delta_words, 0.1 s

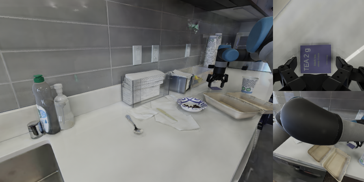R 608 326 960, 0 100 0, 100 0 0, 85. Camera 341, 0 35 94, 100 0 0

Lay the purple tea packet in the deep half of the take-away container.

R down 3 near 1 tipaway 0 open 1
